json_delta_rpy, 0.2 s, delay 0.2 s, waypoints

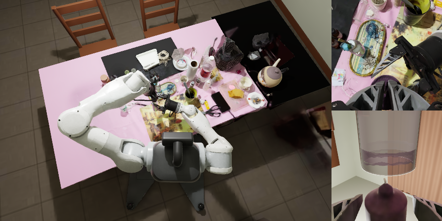R 380 128 201, 25 95 20, -97 26 0, 55. L 380 125 311, 25 -28 -93, -75 -66 0, 5. Camera -47 52 1272, 31 0 -95, 3 -100 1

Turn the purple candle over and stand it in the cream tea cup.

{"right": {"position": {"x": -0.8, "y": 0.2, "z": 2.1}, "rotation": {"roll": -0.3, "pitch": -0.2, "yaw": 0.0}, "grip": 0.25}, "left": {"position": {"x": 0.0, "y": -0.1, "z": 0.2}, "rotation": {"roll": 0.1, "pitch": -0.3, "yaw": 0.5}, "grip": 0.00}}
